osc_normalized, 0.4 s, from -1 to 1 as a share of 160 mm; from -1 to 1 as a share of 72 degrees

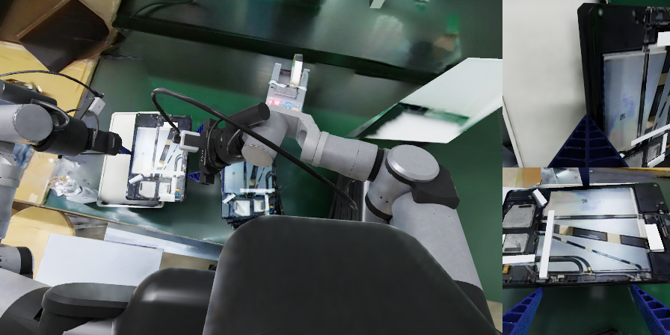R 340 205 139, -2 74 -67, 100 4 1, 103. L 340 379 142, 16 -36 -92, -3 -93 36, 0. Camera 134 27 895, 24 2 -97, 7 -100 0

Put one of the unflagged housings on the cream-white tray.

[0.004, 0.111, -0.060, 0.022, 0.001, -0.009, -1.00, 0.024, 0.115, -0.059, 0.000, -0.001, -0.004, 1.00]
